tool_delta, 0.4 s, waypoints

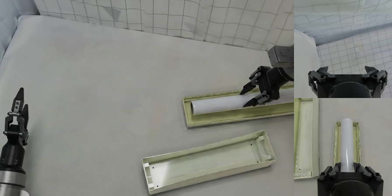R 266 922 393, -38 92 -5, -14 0 99, 34. L -291 793 346, 4 0 100, 20 -98 -1, 101. Camera 990, 0 92 40, 100 0 0

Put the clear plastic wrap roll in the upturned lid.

R492502516500500500466 L500500500500500500501
